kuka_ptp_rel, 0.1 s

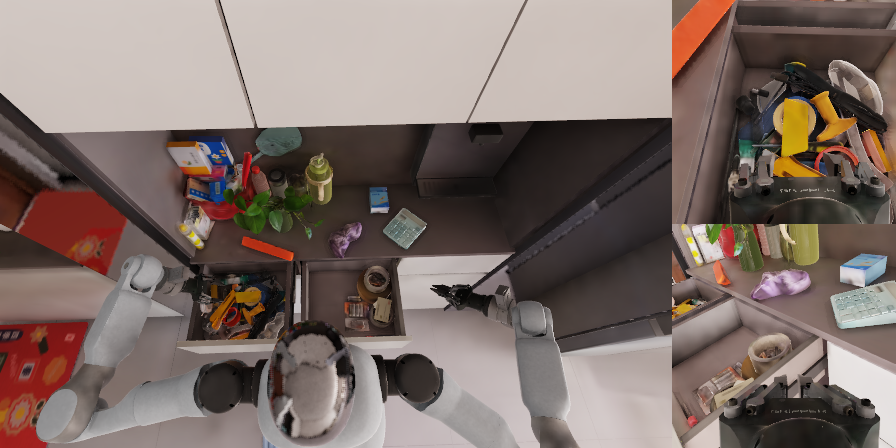R joints -152 35 107 112 58 -14 -67, 278 -383 284, 49 69 -53, 73 -66 -18, 12. L joints 148 -13 -108 -110 -26 12 82, 304 361 225, 5 -49 -87, -100 -8 -2, 56. Camera -25 -36 1327, 48 -2 -88, -4 -100 0

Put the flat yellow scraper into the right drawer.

R: PTP_REL {A1 -0.09, A2 2.47, A3 -0.18, A4 1.26, A5 -2.50, A6 5.06, A7 -2.82}
R: GRIP(6.0)
L: PTP_REL {A1 0.15, A2 0.75, A3 0.06, A4 0.27, A5 0.56, A6 -0.09, A7 0.18}
L: GRIP(54.8)
